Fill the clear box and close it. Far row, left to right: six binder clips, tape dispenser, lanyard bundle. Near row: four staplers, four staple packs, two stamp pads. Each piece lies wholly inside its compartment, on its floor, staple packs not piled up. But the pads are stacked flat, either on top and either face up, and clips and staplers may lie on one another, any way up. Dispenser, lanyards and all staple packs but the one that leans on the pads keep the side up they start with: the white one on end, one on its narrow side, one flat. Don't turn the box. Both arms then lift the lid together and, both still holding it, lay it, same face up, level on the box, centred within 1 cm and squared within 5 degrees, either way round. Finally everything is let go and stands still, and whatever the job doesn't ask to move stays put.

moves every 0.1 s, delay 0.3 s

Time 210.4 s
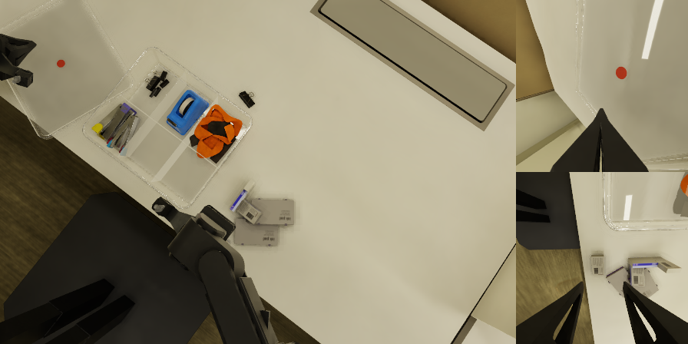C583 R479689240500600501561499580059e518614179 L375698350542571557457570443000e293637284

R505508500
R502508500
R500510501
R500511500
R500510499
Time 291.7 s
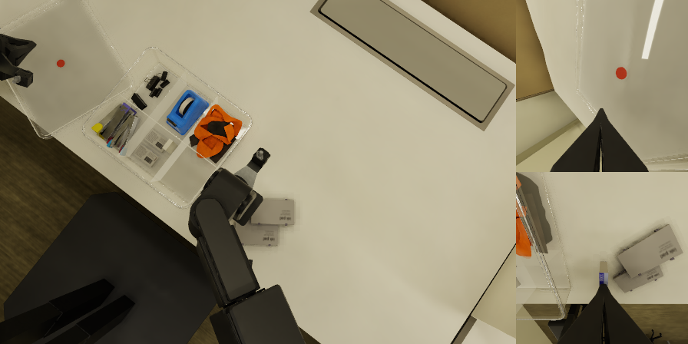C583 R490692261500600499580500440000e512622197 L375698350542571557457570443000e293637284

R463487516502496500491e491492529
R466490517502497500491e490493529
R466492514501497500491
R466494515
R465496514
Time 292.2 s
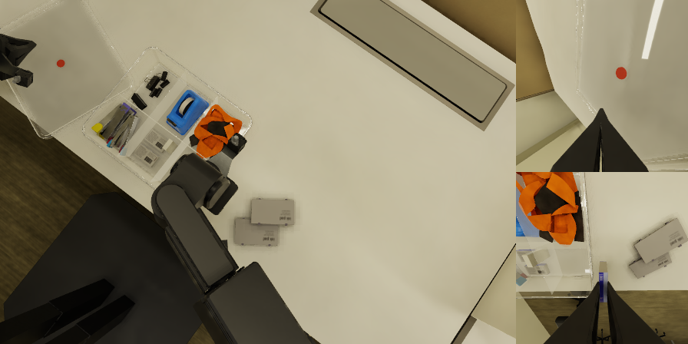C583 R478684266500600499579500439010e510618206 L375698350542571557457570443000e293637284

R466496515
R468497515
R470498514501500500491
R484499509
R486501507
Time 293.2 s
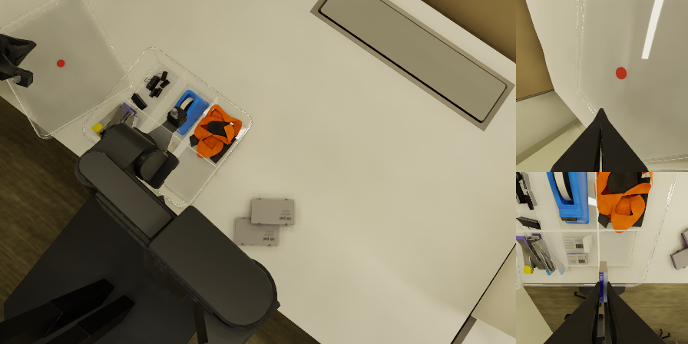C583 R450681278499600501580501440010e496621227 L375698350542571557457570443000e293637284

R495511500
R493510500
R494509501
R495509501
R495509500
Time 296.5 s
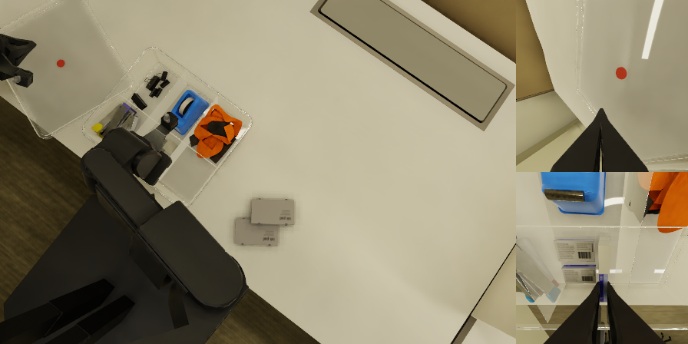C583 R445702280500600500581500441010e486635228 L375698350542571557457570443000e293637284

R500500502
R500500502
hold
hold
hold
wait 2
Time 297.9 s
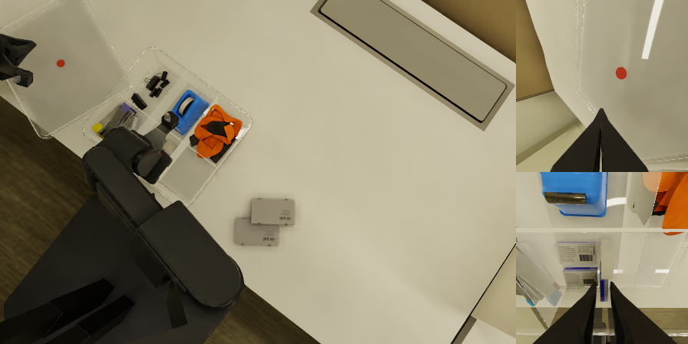C583 R445702281500600500580500440020e485636228 L375698350542571557457570443000e293637284

R500487499
R500476502 L503489498
R499468504 L506479496
R502458507503498499500 L515474493497501502500
R501456503 L521473495496501504500
R501463501501497500500 L523475500499501501500
R508472499501491500500 L528484493495501502500
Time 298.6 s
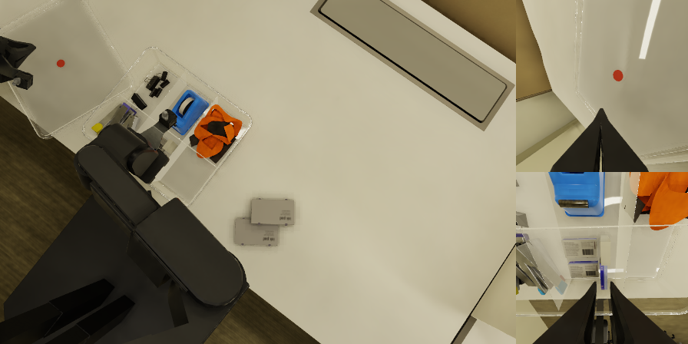C583 R445696281500600500579500438020e487632229 L375696347539574554455567440000e294637285

R515480494500486500500 L533492484489501506500
R524487490500484500500 L543486488491501505500
R525493491500482501500 L540487490491500506500
R524497489499482501500 L534495488489500508500
R524498489499483500500 L534496489488500508500
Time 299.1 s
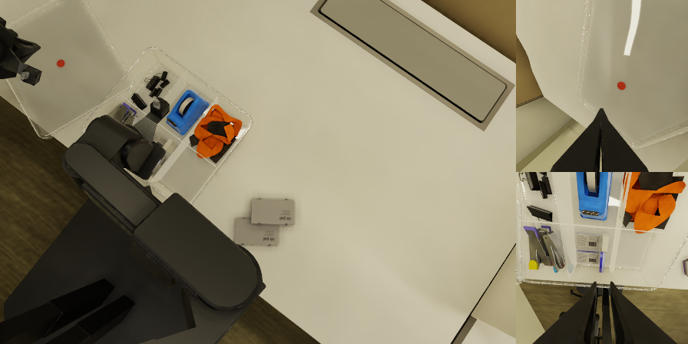C583 R448683280499600501588501452020e493620229 L387686343529585544448553433000e305639292

R524496490499482500507e519473486 L534497490488499508500
R524496490499482500507e518471487 L533499491489499509500
R527495492500482499509 L532502489488499510500e538475529
R527497491500483500506 L532503489488499511500e539469530
R528498491499484500509 L527502492490501514500
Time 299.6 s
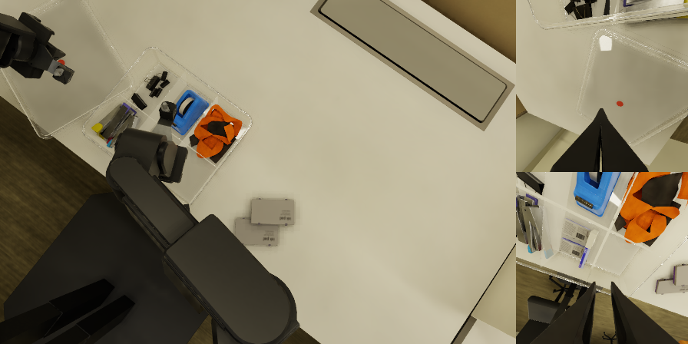C583 R458685276496600497599504486025e503613221 L402683335515596525442529424000e326641301

R531498493500485499506 L530505489488500512500
R534497496501485498508 L532506487488500512500
R533498494500485499506 L529504491489500513500
R533498494500485499509e508480491 L529504493490499513500
R533498495500485498506e507480493 L529504493491499513500
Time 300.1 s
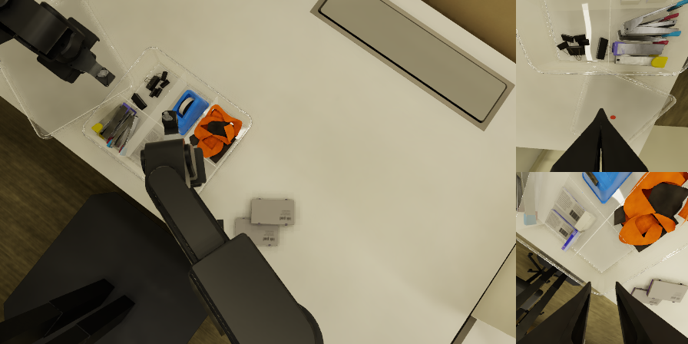C583 R466686270493600494597508521037e509606215 L418684327497600501440499420000e347628312

R534497495500485498508 L527508491493499510500
R533498496500485499506 L523512494496499508500
R534499494500485498509 L517515493497499504500e536492492
R534497496501485498506 L514515495500499503500e528492493
R533496496500485499508 L506505501502500502500
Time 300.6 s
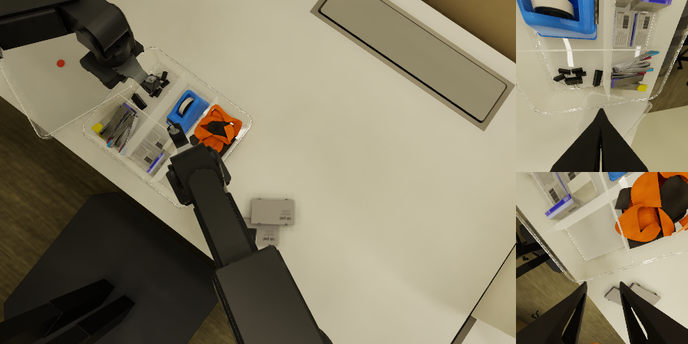C583 R476688266492599491584512552050e511601211 L432686321481597484442475423000e372615315

R534497496500486499506 L503500502
R534498496500486498509 L501499502
R533497495500485498506 L501499502e509483501
R532497495500485499508 L501499502e511479501
R532496496501485499506 L498496507503501503500
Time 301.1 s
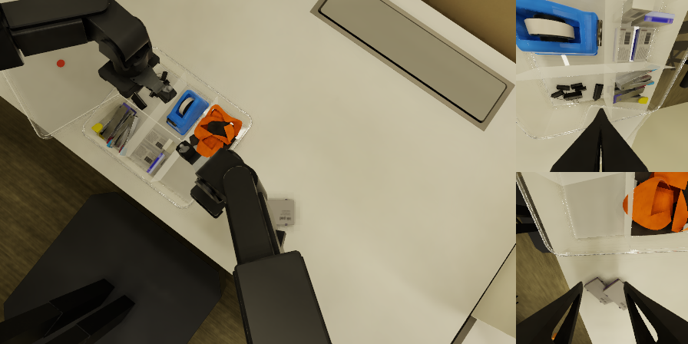C583 R487690262494599488562513577062e512598210 L436690319479596482442473423000e380613313

R532496497501485499509e502499496 L502498500
R529495497500485500506 L504501496
R526496499501486501508 L503500497e510485499
R524501495500485501506 L501501498e511483499
R519506494500486502508 L497498505503501502500
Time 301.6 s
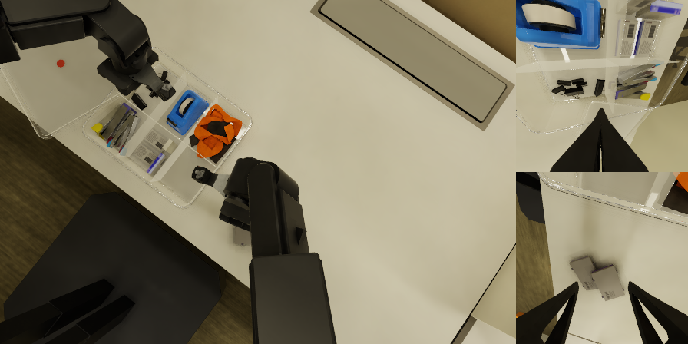C583 R499691259498599485532515593074e512598210 L435690320478596484443474422000e383609313

R515508495500488502506
R508506496500492502500
R503506498501496502500e498494505
R502508498e498493506 L498500501e506489499
R506507493498497497500 Le507488499
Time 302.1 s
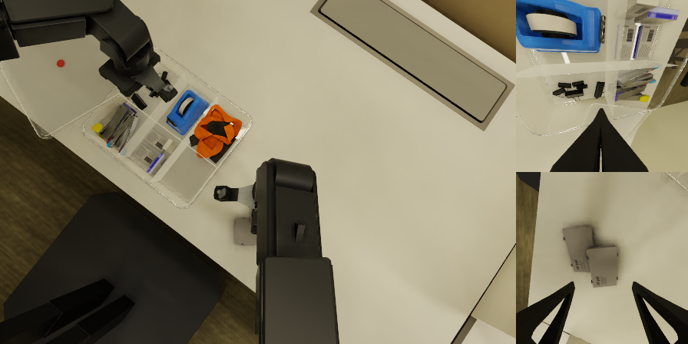C583 R509694255500599484508516598084e513600209 L436690319479596483443474422000e385606313

R505500503501497498500 L498498503
R502501504 L502500497
R501502502500498499500 L501502496
R502504500500498499500 L501502497
R503503501 L500502497
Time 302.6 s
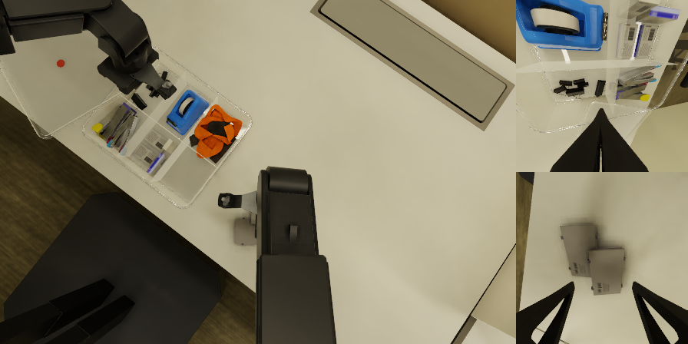C583 R510699254499599484506516599084e512601210 L435689320479596484443474422000e386603313

R502501500e498495506 L501501498
Re498494506
R501497500
R502493506
R502493506
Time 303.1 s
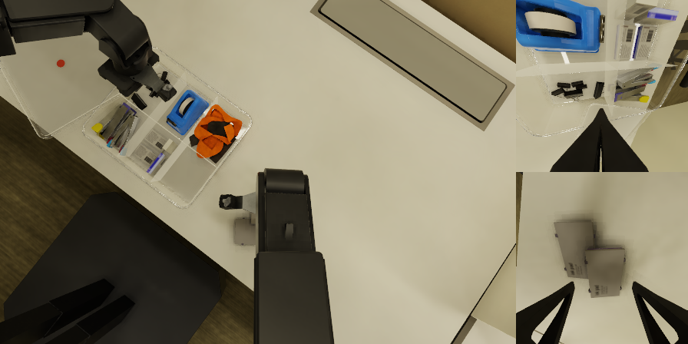C583 R510702252500599483503517599084e512601211 L436690319478596483443474422000e386603313

R501494506 L500499502
R500497503 L500499502
hold
hold
hold
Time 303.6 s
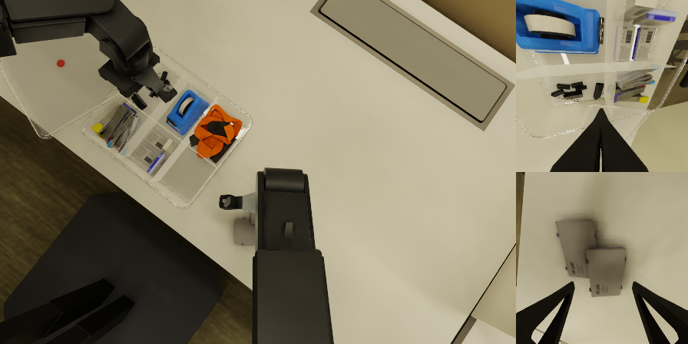C583 R510700254500599485503515599084e511600212 L436690319478596483443473422000e387603313

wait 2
L498505500
L497510500
L495515499501499501500
L494517500
L493519496
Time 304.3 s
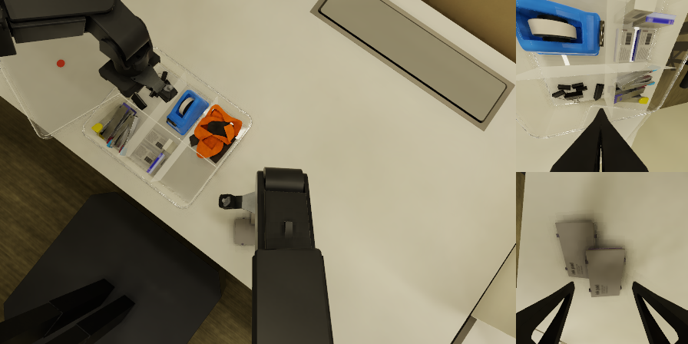C583 R510700254500599484503516599084e511600212 L436690319480596483443474422000e387604313

L494519496
L495518496
L495518496
L494518496
L495516496
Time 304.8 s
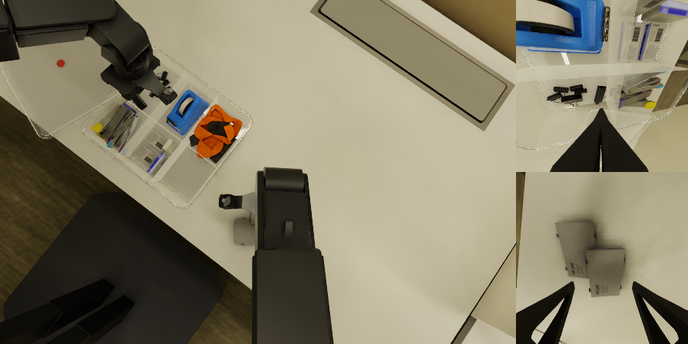C583 R510700254500599484503516599084e511600212 L435695319480597484443475422000e387606312

L496512497
L496512497
L496512497
L496512497
L496511497
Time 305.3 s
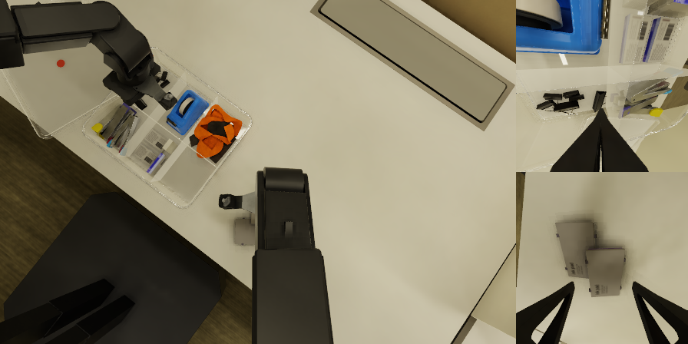C583 R510700254500599484503516599084e511600212 L434700318480597484443475422000e387609312

L496512497
L496510497
L497508497
L498506497
L498505498
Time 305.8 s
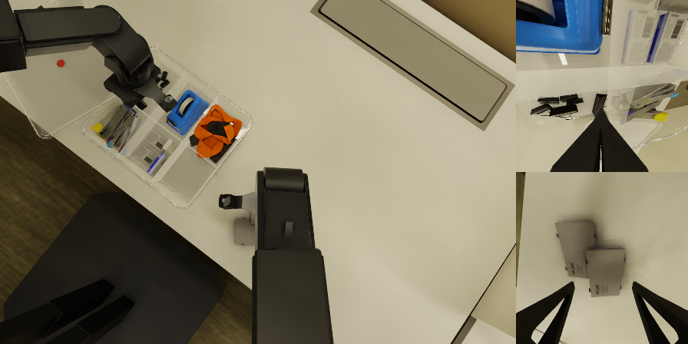C583 R510700254500599484503516599084e511600212 L433703318480596483443475422000e387610311

L497505498
L498505498
L497505498
L499503499
hold
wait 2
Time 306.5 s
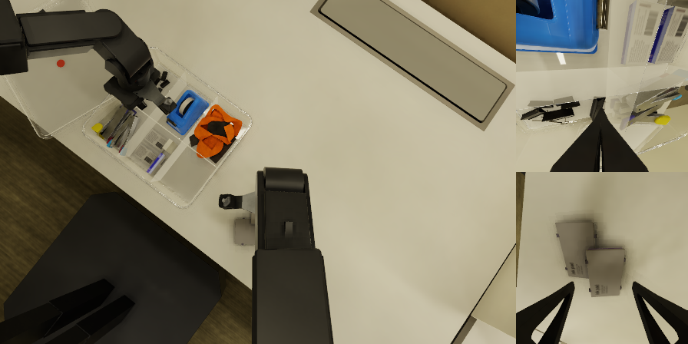C583 R510700254500599484503516599084e511600212 L432704317479596483444474422000e387612311

hold
L501502501
L502503503
L504503505501499498500
L505501507502499498500
L502501505
L503500506502500499500
L504500507503500499500
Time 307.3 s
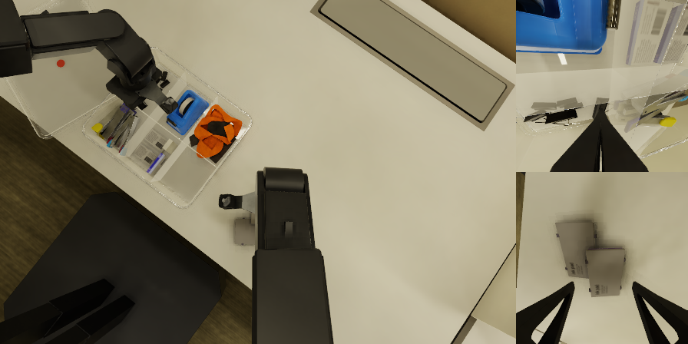C583 R510700254500599484503516599084e511600212 L433705318480597484443475422000e389612310

L503500507
L504500507502499498500
L505500508502499498500
L503500507
L502500505
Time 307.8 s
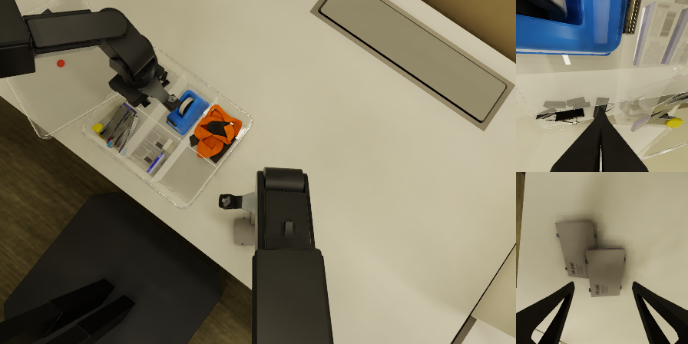C583 R510700254500599484503516599084e511600212 L435705320481597487442478422000e390612310

L500500503
L499500502
L499500502
L499500502
hold
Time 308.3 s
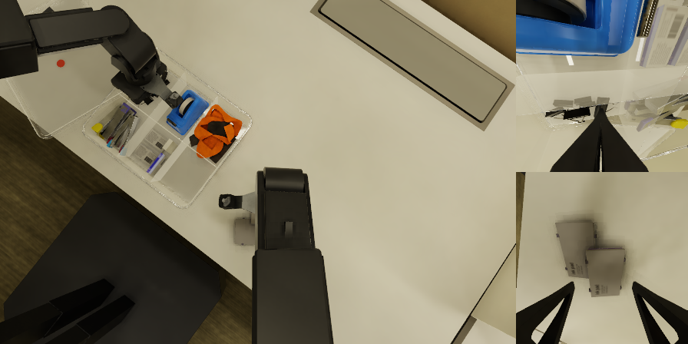C583 R510700254500599484503516599084e511600212 L437705322483598488442480421000e391612309

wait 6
L501500502501500499500
L502500503
L502501502
L502501503501500500500
L502501502
hold
L500495497
L500490496
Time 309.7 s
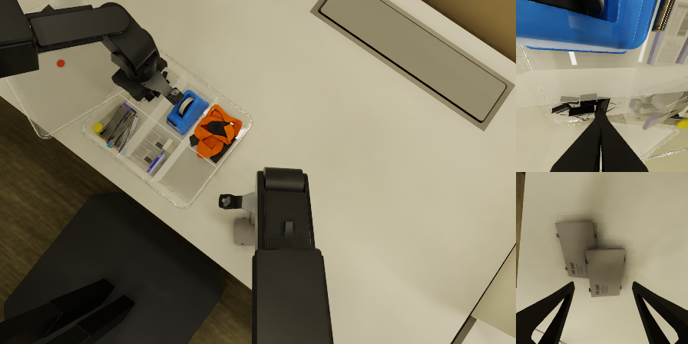C583 R510700254500599484503516599084e511600212 L437705324484598489443482420000e391611309

L503480494
L505472498
L508463503
L508460501
L504461499500502497500
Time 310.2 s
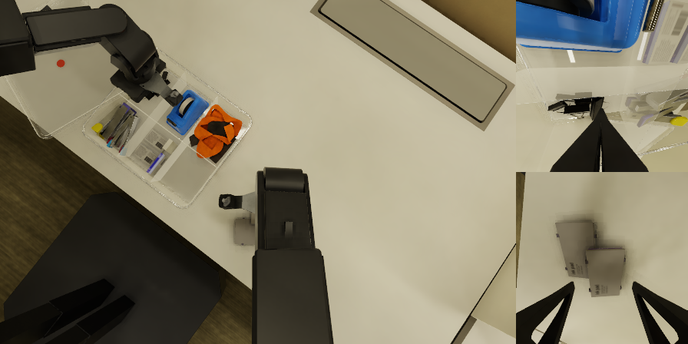C583 R510700254500599484503516599084e511600212 L437701323481598490443481420000e389609310

L501460498500502497500
L487472502503502494500
L477484507508503491500e447490518
L465493505507503491500e438498517
L467497501505503490500
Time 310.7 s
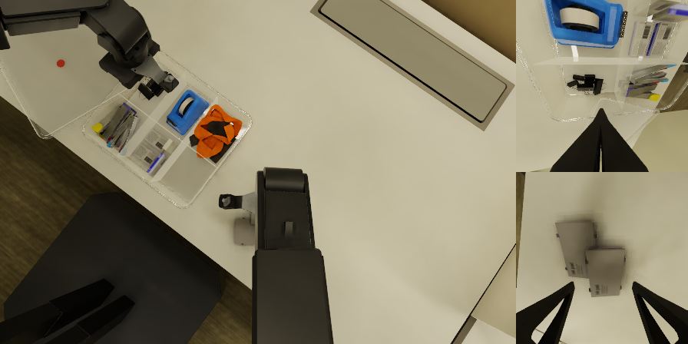C583 R510700254500599484503516599084e511600212 L437686327486599496444488418000e380600315

L469500496506505491500
L471499496506505491500
L469498497506504491500
L468498501507503491500
L467500499506503491500
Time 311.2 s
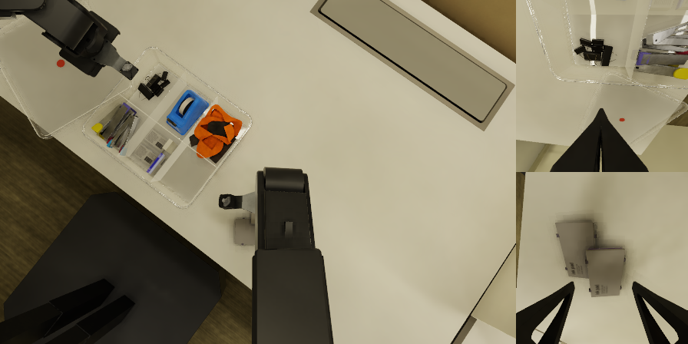C583 R510700254500599484503516599084e511600212 L421684334501599514442512420000e355598320

L468500499507502491500e450507493
L468501499507502492500e451508491
L469503499506502491500
L470503502507502491500
L469504502507502492500
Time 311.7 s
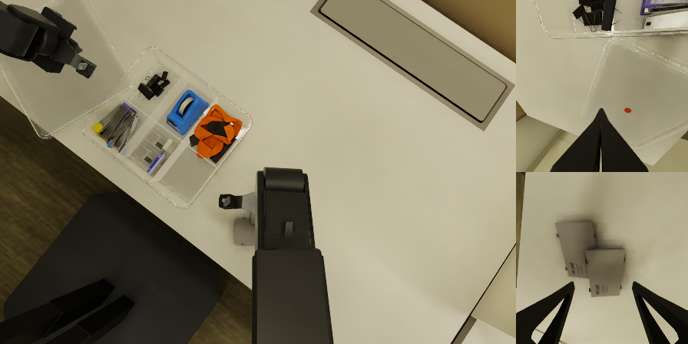C583 R510700254500599484503516599084e511600212 L404685341516594531444535425000e332599319

L468506501507502492500
L468508501507502492500
L466510501507501493500
L468510502506501494500
L479508497502501497500
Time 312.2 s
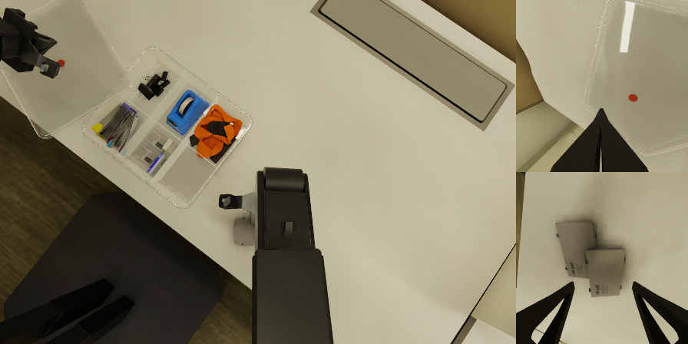C583 R510700254500599484503516599084e511600212 L389687347532582547450557435000e315600313

L482509497502500498500
L487508500504501496500
L481512499502500497500
L479511501502499499500
L485506502
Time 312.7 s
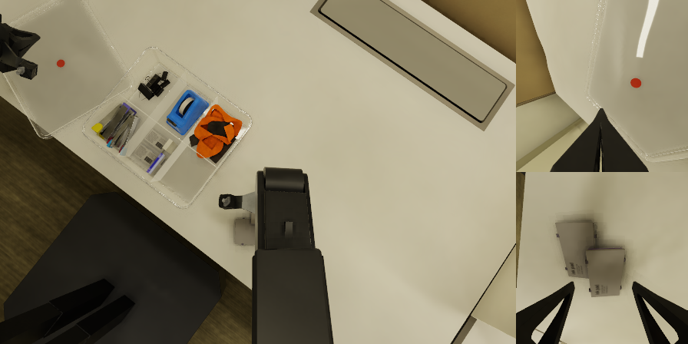C583 R510700254500599484503516599084e511600212 L381690349542573554456569442000e306601309

L492507499
L496508498
L496510497
L497511497
L499510497e500508498
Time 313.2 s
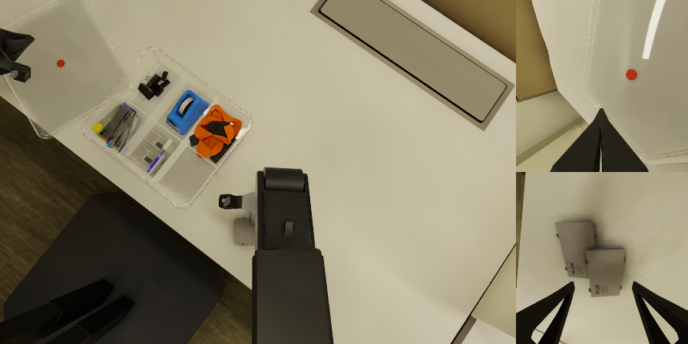C583 R510700254500599484503516599084e511600212 L376693351542571557458571444000e305603308

L501511496499501500500e501509499
L504507496
L507501499
L506500498
L506499498
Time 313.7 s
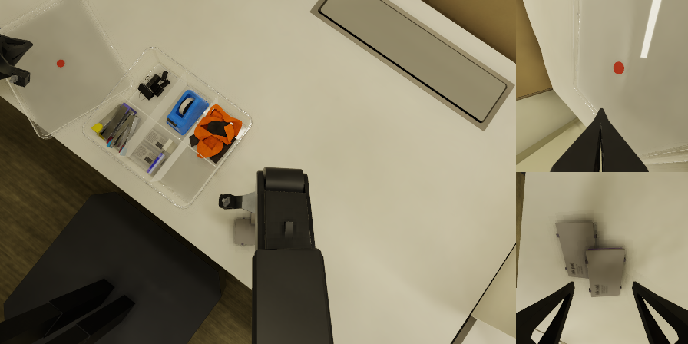C583 R510700254500599484503516599084e511600212 L373698350541572557456570443000e304605307

L506499497
L506499497
L506499498
L505499498
L503499498
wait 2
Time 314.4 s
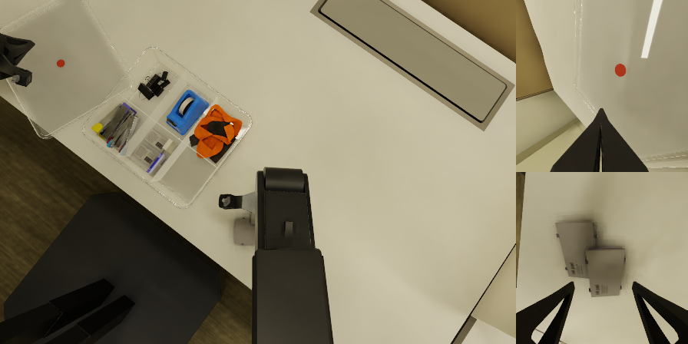C583 R510700254500599484503516599084e511600212 L374698350541571557457570443000e305605307

R501505500
R502509500
R503512498
R503510498
R500511497
R498513495
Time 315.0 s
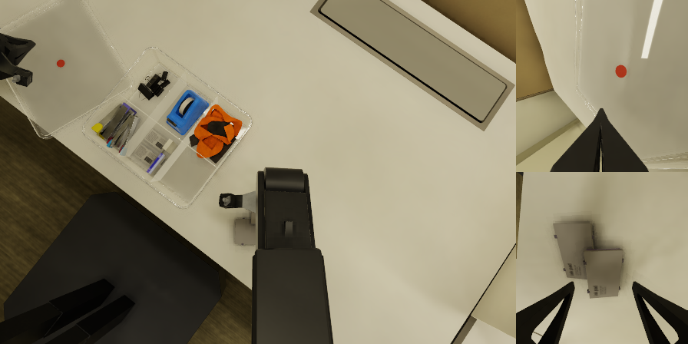C583 R511701255500599486504514599084e511600212 L374698350541571557457570443000e305605308

R498516494
R498516494
R499514494
R499511495
R499509495
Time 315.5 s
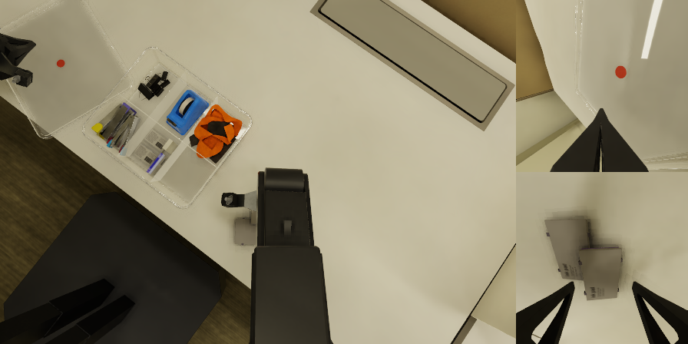C583 R511703255500599486504514599084e511601213 L374698350542571556457570443000e305605308

R499508496
R498508496
R498508496
R498508495
R499506496
R500502499
hold
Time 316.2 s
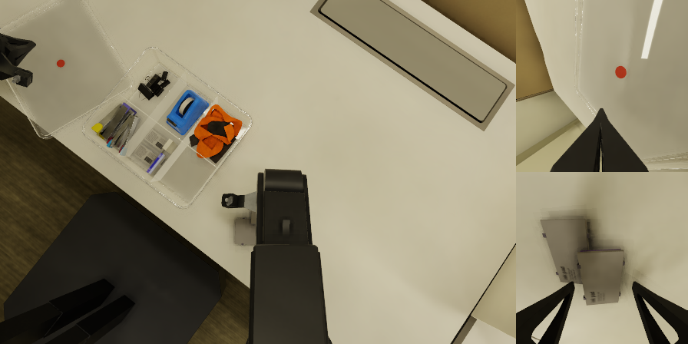C583 R511706254500599485504515599084e510603213 L374698350542571556457570443000e305605308

hold
hold
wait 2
R500500499500499501460
R500501499500499501460
R500500500500500500474
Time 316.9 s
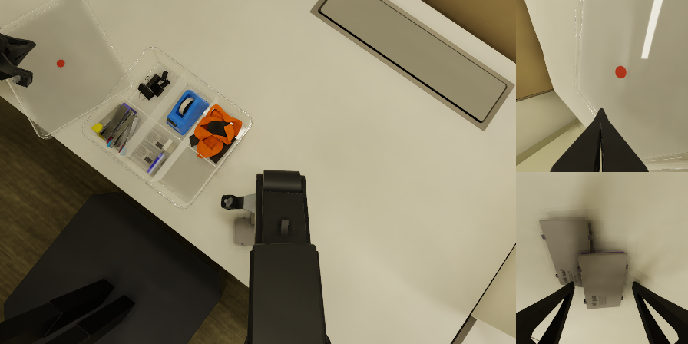C583 R511706254500599485504515599084e510603213 L374698350542571556457570443000e305605308

R500500500500500500490
R500500500500500500490
R499500500500500500490
R500490500
R500480500
R490472506502495502490
R485466511504491501490
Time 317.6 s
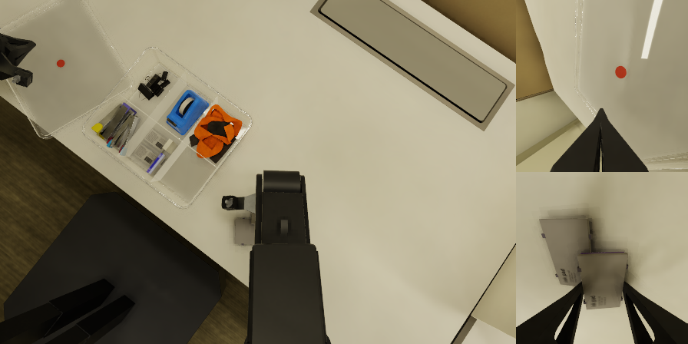C583 R511706253501599484503516599056e510602213 L374698350542571556457570443000e305605308

R478466516505487501490
R471471516504485503490
R471474515504484502490
R472474516505484501490
R468475517504482501490
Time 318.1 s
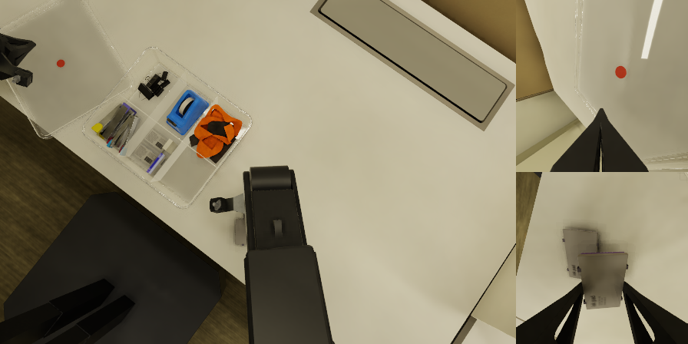C583 R505697254501599485492515599056e511597213 L374698350542571556457570443000e305605308

R467478517504481501490
R466481518505481501490
R466485515504481501490
R466490513503481500490
R466492515504481500490
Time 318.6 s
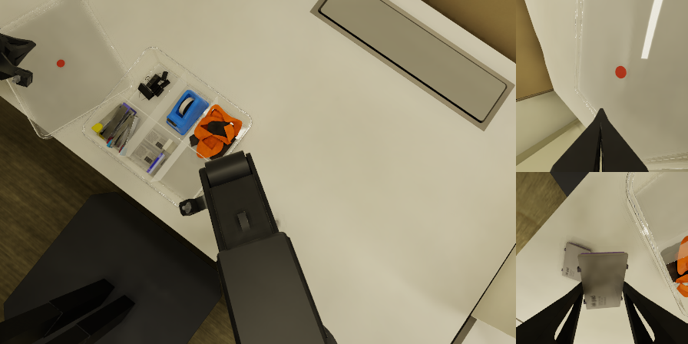C583 R492689261502600491466509594056e509591216 L374698350542571556457570443000e305605308

R465492514504480501490
R468492513503481501490
R480492508502488500490e494499508
R483493507502490499490e496501506
R480495508503490502490
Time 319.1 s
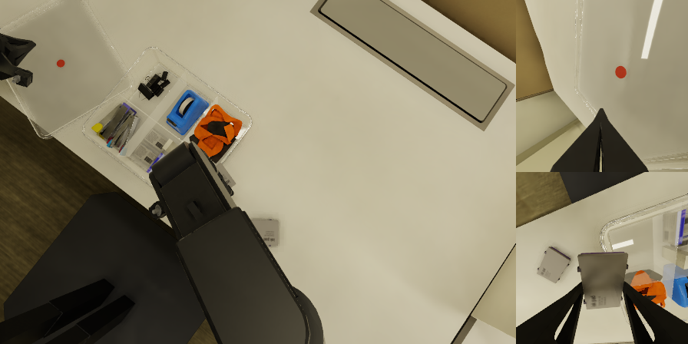C583 R476688267502600497439504579056e504589224 L374698350542571556457570443000e305605308

R477499506502489502490
R480498504501491501490
R487501501500493500490
R493503501501495500490e500507501
R493504501501495500490e500509500
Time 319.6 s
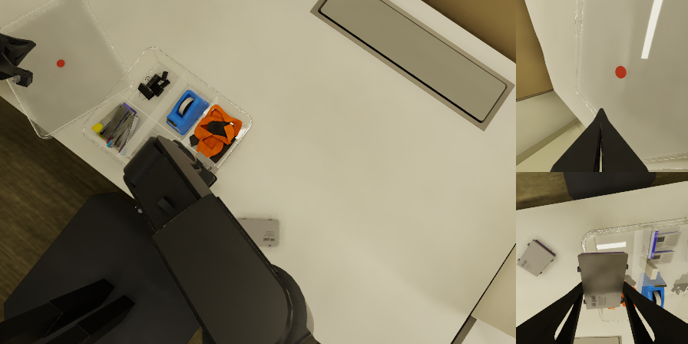C583 R468686272503600501427501568056e501589228 L374698350542571556457570443000e305605308

R488506498500496502490
R489505500500496502490
R489503502501496501490
R490505501501496501490
R493503500
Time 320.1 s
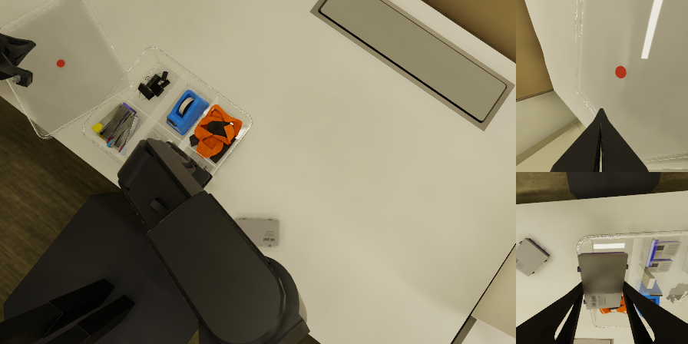C583 R466689273503600502422501563056e499591230 L374698350542571556457570443000e305605308

R496501499
R497500499e501506498
R497500499e501506498
R495501498
R497498500
